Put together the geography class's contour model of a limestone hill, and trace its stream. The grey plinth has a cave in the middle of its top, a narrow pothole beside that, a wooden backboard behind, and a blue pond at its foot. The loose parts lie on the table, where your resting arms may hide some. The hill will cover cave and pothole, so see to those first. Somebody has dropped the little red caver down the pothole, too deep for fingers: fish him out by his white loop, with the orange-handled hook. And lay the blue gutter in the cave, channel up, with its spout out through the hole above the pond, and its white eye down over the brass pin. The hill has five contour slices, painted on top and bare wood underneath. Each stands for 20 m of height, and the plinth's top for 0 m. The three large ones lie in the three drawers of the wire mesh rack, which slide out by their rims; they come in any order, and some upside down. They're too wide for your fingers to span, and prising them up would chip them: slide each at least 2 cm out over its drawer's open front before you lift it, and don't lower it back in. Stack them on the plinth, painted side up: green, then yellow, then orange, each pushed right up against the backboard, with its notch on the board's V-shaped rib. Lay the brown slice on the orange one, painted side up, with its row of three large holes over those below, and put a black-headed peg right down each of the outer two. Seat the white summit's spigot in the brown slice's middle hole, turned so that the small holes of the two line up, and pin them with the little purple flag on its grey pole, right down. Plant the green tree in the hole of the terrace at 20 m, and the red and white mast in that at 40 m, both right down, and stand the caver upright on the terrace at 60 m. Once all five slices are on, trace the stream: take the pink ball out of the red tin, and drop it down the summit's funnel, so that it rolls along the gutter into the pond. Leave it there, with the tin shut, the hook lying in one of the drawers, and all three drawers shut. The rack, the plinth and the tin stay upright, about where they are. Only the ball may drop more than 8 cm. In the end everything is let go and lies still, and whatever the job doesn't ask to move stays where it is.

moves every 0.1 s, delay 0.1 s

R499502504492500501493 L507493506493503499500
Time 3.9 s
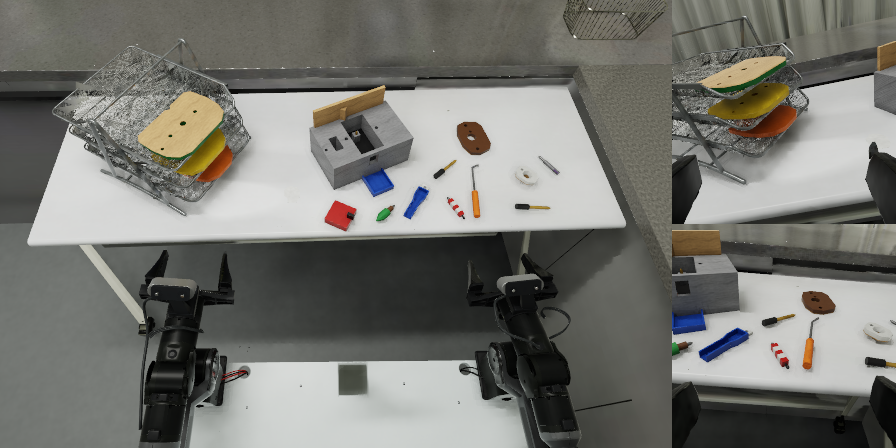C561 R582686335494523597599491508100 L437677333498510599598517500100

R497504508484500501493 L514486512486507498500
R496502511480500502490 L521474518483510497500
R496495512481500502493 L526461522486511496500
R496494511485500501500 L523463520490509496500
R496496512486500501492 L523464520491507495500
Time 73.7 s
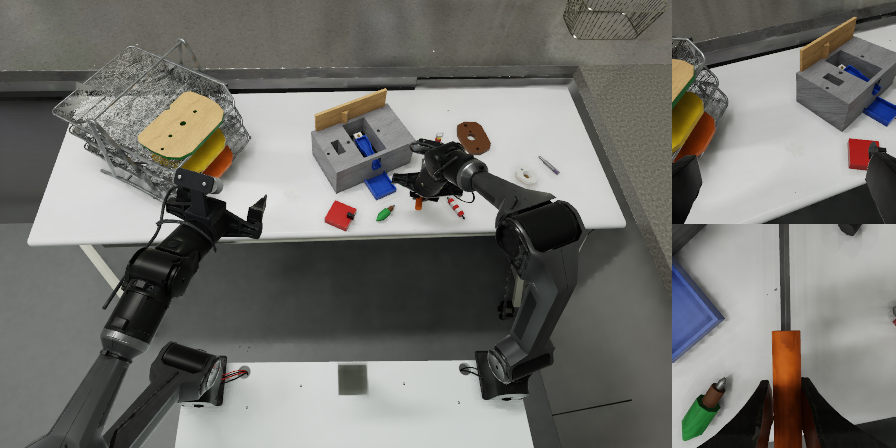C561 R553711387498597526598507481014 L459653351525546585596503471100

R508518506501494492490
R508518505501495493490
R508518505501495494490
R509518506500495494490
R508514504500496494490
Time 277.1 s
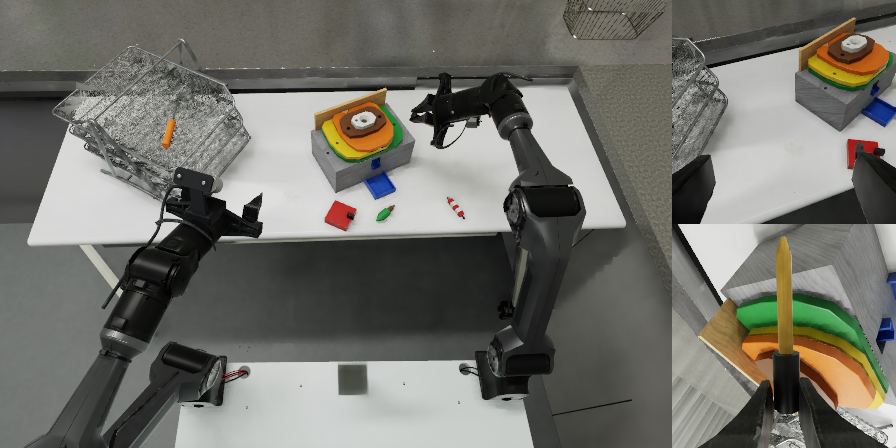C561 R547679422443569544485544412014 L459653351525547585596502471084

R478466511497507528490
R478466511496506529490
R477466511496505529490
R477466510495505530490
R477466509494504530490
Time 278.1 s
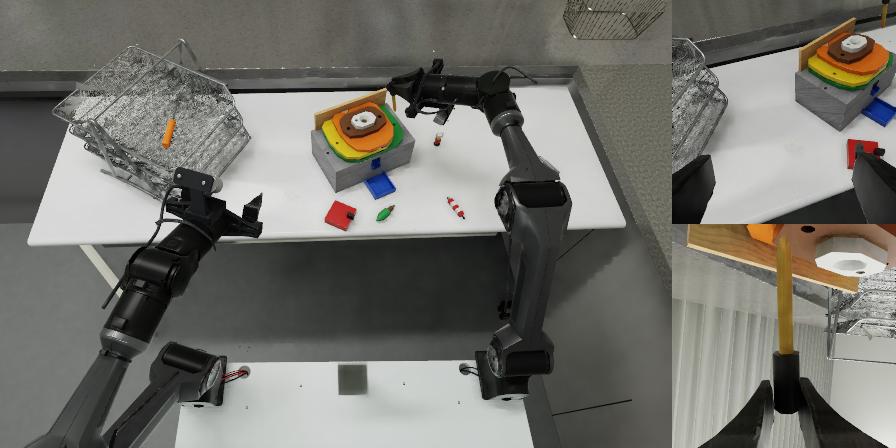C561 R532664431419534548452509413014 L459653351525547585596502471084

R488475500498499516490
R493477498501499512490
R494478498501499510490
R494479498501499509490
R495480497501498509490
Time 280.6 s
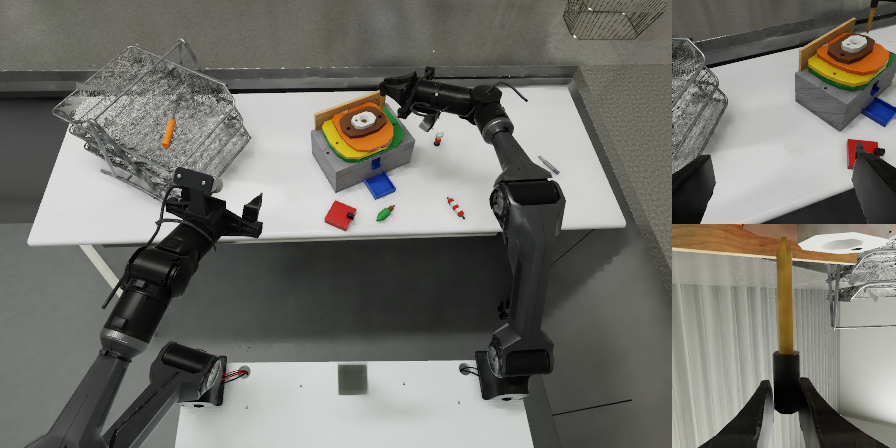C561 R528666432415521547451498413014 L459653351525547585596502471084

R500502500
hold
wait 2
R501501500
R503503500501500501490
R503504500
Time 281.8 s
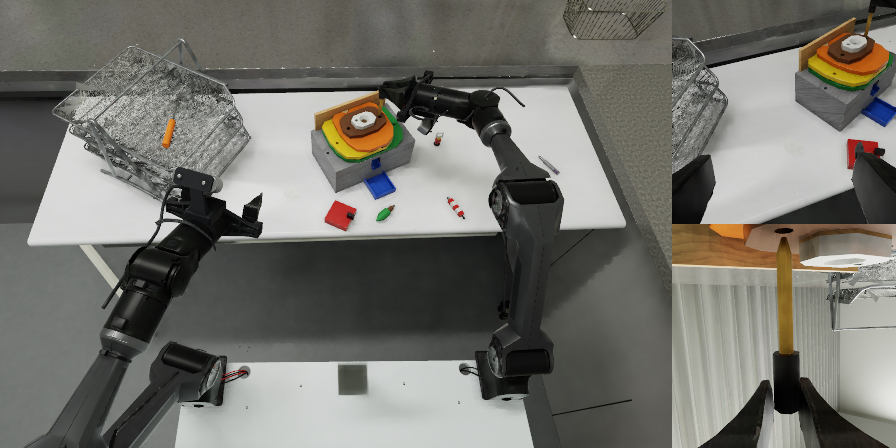C561 R528669432414520548451498413014 L459653351525547585596502471084

R502499499
R502499499
R502501499
R501504499
R500506500
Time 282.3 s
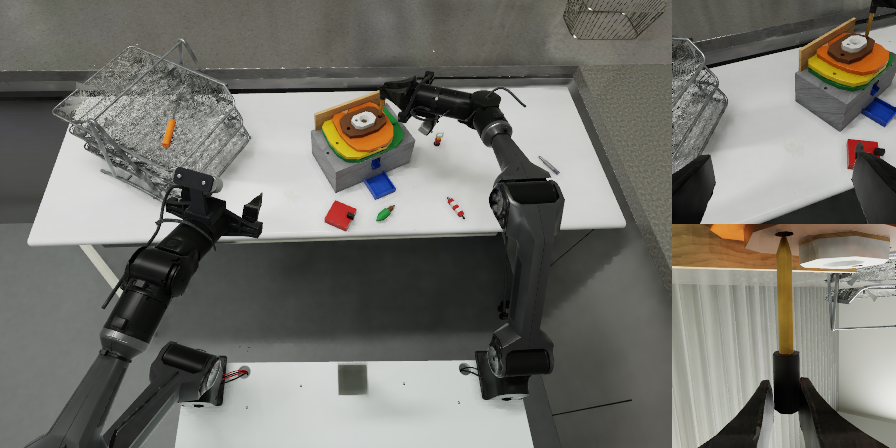C561 R529669432414519547452498412014 L459653351525547585596502471084

R500509500
R500509500
R500508499
R500507499
R500507499
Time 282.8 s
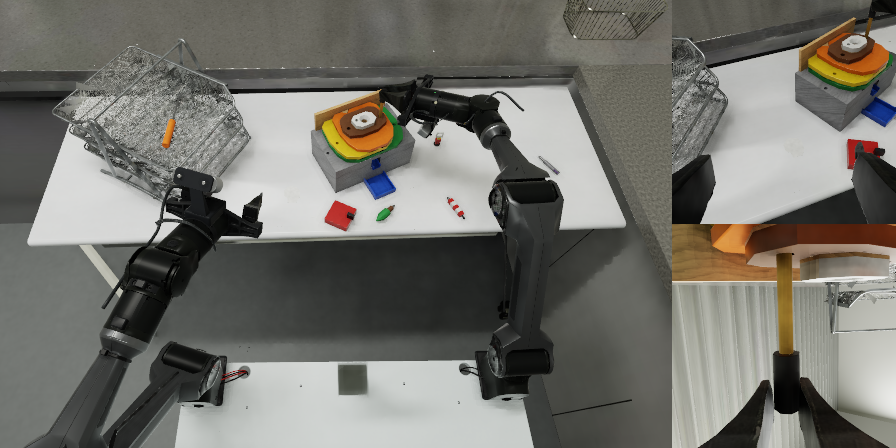C561 R529671432414519547452498412014 L459653351525547585596502471084

R500507499
R500508499
R500506500
R500504500
hold
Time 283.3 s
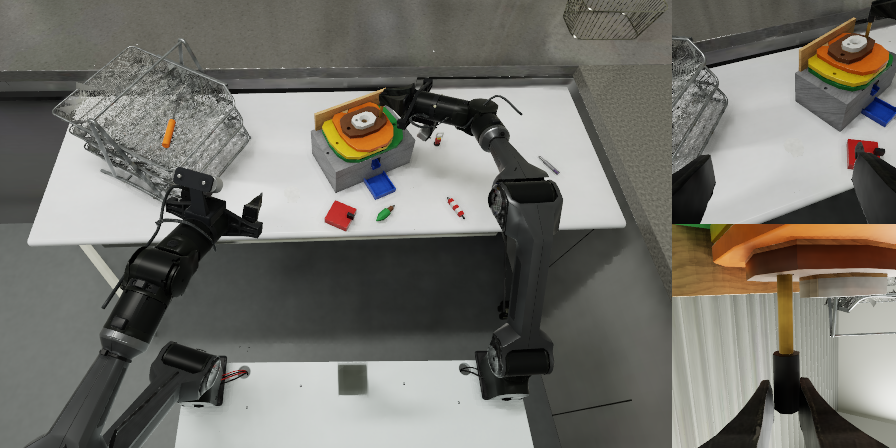C561 R529674432414519547452498412014 L459653351525547585596502471084

hold
hold
R500505499
R500509499
R500512499
R499513500500500499490
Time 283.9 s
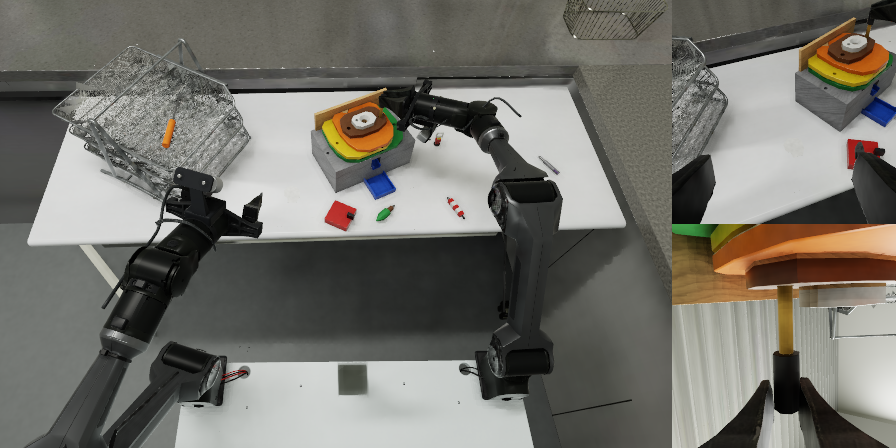C561 R529675432414519547452498412014 L459653351525547585596502471084

R499513500
R499513499
R499512499
R499512500
R499511500
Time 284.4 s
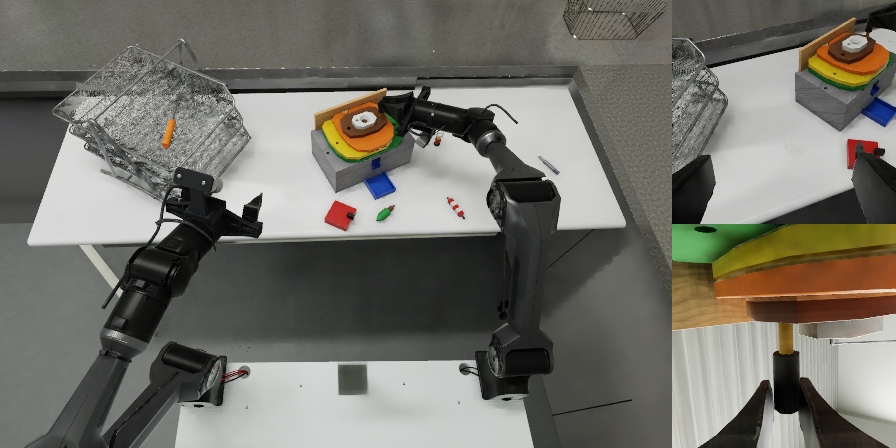C561 R529679432414519547452498412014 L459653351525547585596502471084

R498511499
R499513499
R499516499499499498490
R498517499
R498517499
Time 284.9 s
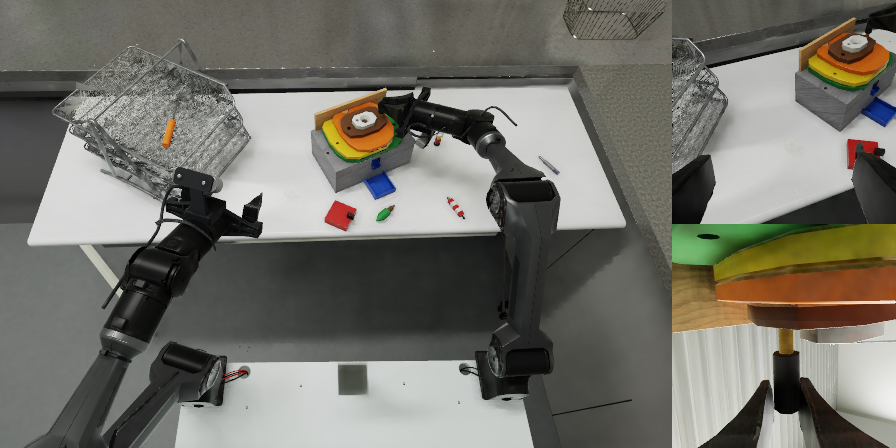C561 R529680432414518548451499413014 L459653351525547585596502471084

R499516500
R498516500
R498516500
R498516500
R498516500
R498515500
R498514500
R498509499
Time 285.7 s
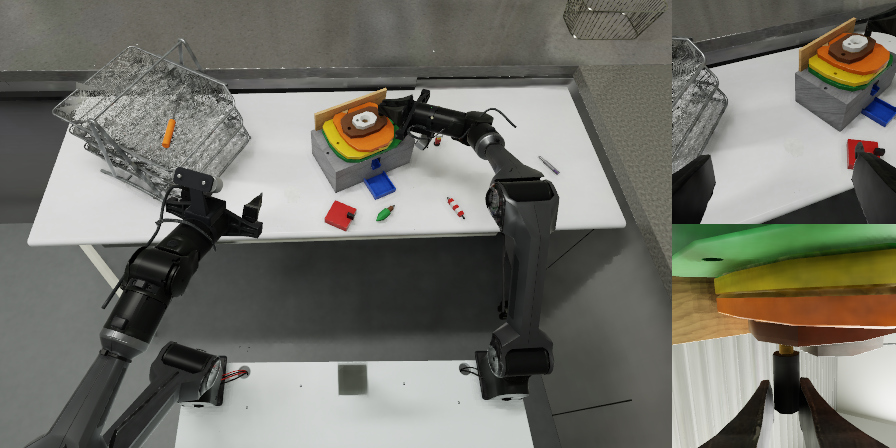C561 R529683432414519547452498412014 L459653351525547585596502471084

hold
hold
R500500499500500499514
R500500499500500499507
hold
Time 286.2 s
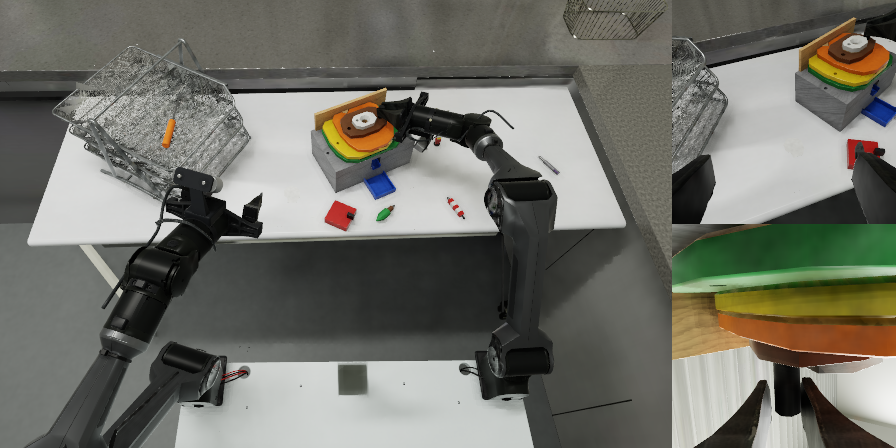C561 R529685432414521547452498412020 L459653351525547585596502471084

R499490499
R499488498
R499489498
R499490499
R505485496
R511481493
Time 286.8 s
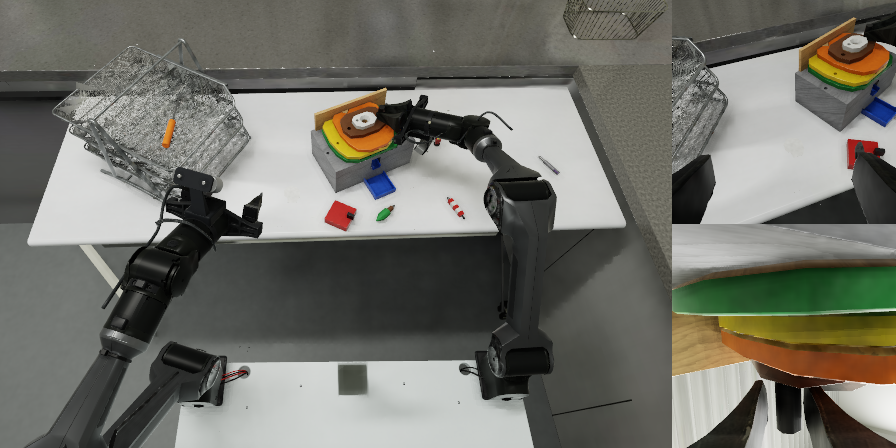C561 R529686431414522547452498412021 L459653351525547585596502471084

R523475488
R532472484
R526480489
R515490495
R506500498
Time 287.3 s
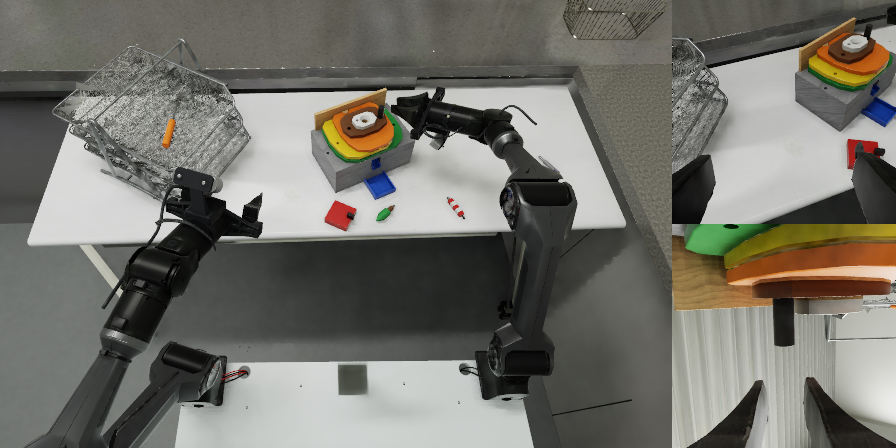C561 R536676427414520547452500412021 L459653351525547585596502471084

R503504499
R503503500
R503501501
R502501501
R502501501
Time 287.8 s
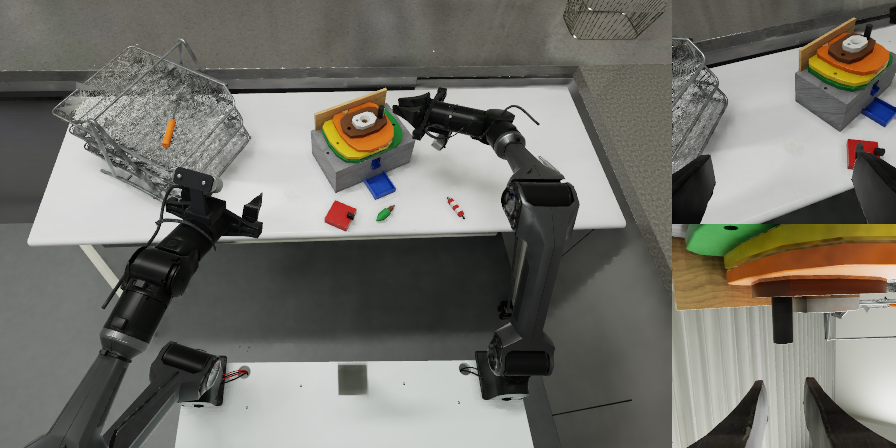C561 R537676427414520547452499412021 L459653351525547585596502471084

hold
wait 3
R512507494499500492500
R525513488498499485500
R525512489498500485500
R529513487498500484506
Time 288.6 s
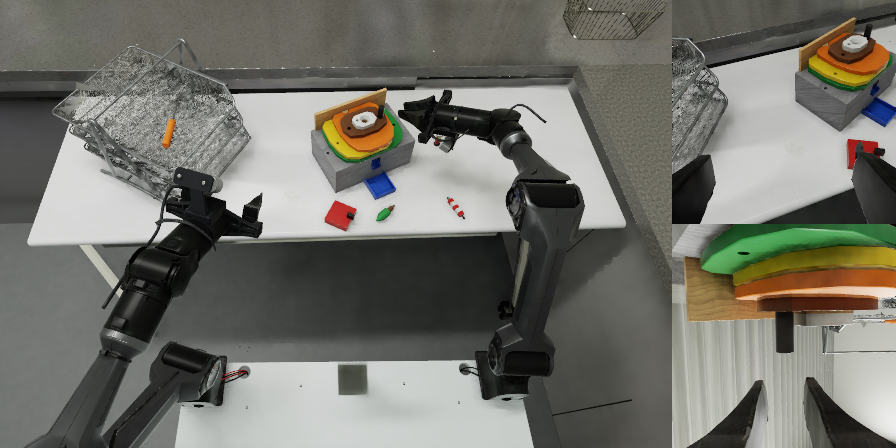C561 R542679425416528546453502412021 L459653351525547585596502471084

R531516485497499481506
R525514488498499484500
R528515488497499483500
R532518486497500481500
R527515489497500484500
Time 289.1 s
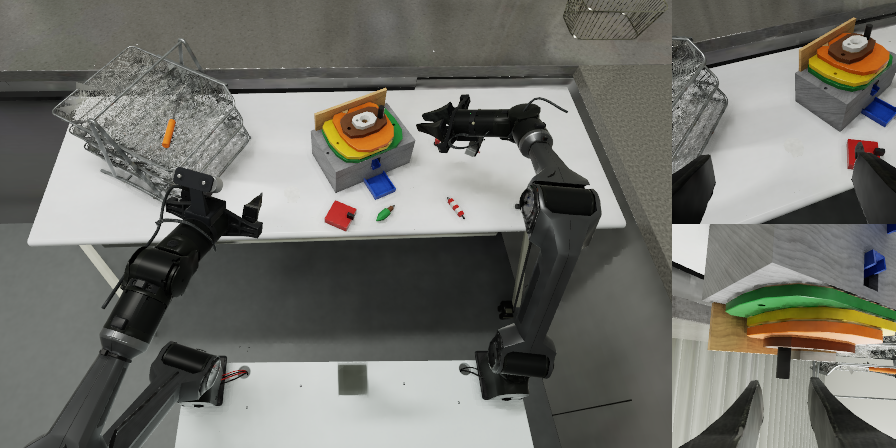C561 R553683419423548542457510410026 L459653351525547585596502471084

R530517489497501482507
R533519488496500480507
R528516491497501484500
R531518490497501482500
R535520489497501479500
